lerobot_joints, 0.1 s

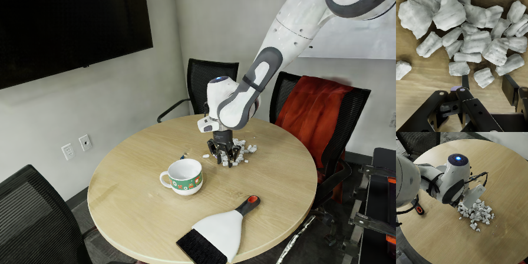R joints -15 57 10 -92 -17 148 -87, 659 -65 15, -1 -1 -100, -100 1 1, 46. Camera 267 577 581, 55 -69 -48, -81 -57 -11
{"j1.pos": -15.2, "j2.pos": 57.2, "j3.pos": 10.0, "j4.pos": -92.3, "j5.pos": -16.5, "j6.pos": 147.6, "j7.pos": -86.5, "grip.pos": 53}

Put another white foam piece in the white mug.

{"j1.pos": -15.7, "j2.pos": 57.3, "j3.pos": 10.2, "j4.pos": -92.4, "j5.pos": -16.4, "j6.pos": 148.1, "j7.pos": -86.9, "grip.pos": 48}
